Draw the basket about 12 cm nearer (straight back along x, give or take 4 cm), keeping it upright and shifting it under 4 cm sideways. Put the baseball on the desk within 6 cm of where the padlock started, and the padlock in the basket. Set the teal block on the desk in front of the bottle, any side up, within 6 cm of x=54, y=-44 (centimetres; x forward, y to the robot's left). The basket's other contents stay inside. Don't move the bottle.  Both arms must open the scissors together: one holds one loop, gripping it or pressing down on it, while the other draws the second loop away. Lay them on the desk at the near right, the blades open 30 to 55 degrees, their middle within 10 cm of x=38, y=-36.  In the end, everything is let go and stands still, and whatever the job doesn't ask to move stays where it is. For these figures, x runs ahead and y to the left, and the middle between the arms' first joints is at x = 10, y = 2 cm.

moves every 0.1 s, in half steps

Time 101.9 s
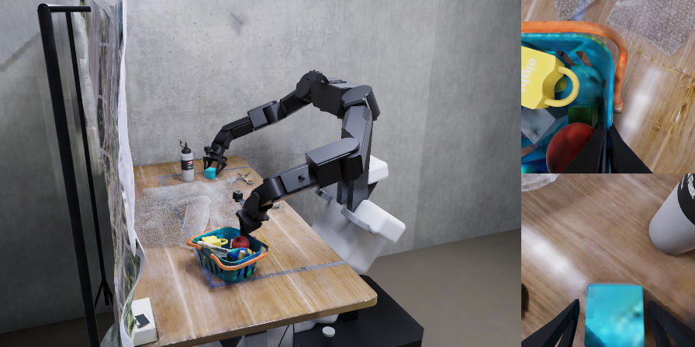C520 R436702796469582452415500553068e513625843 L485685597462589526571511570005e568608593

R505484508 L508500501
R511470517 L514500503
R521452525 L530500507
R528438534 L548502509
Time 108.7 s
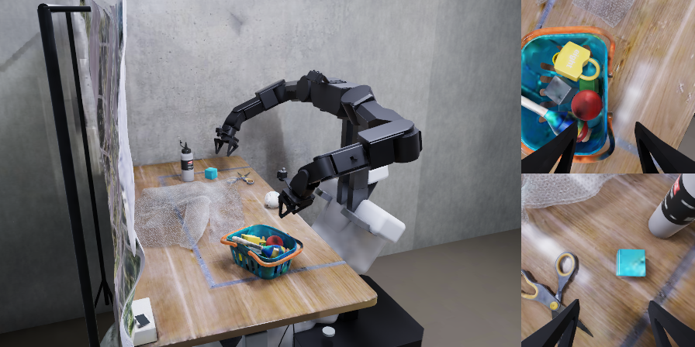C520 R450679803470583452415499553068e523600856 L522666597462589526571510570058e607591589

done
